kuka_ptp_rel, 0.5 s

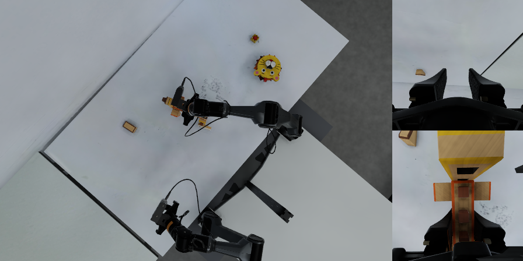R joints 35 120 -111 -5 68 17, 412 -27 106, 21 10 -97, 36 -93 -2, 31. L joints 30 47 -41 -16 53 27, 212 367 171, 56 11 -82, -18 98 0, 39. Camera 284 52 1340, 3 -3 -100, -75 -66 0

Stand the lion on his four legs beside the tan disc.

R: PTP_REL {A1 -6.47, A2 0.06, A3 -0.32, A4 -0.40, A5 -0.30, A6 1.62}
R: GRIP(0.0)
L: GRIP(38.8)
